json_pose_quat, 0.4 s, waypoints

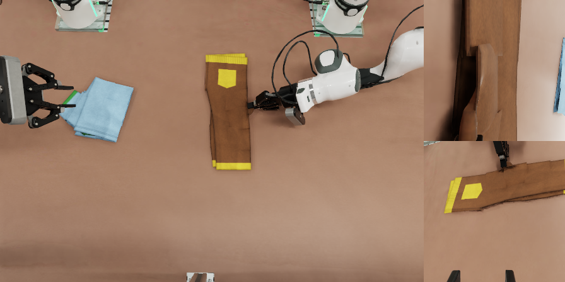R 552 -313 389, -36 58 -73, 93 11 -36, 39. L 399 162 31, 4 -86 -51, 3 -51 86, 12. Camera 873 28 1040, -32 -1 -95, -2 100 0
{"right": {"position": [0.552, -0.313, 0.389], "rotation": [0.357, -0.662, -0.653, -0.084], "gripper": 0.039}, "left": {"position": [0.399, 0.162, 0.031], "rotation": [0.496, 0.868, 0.024, 0.007], "gripper": 0.012}}

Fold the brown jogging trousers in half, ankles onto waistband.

{"right": {"rotation": [0.357, -0.662, -0.654, -0.084], "gripper": 0.038}, "left": {"position": [0.384, 0.161, 0.041], "rotation": [0.499, 0.866, 0.010, 0.008], "gripper": 0.000}}
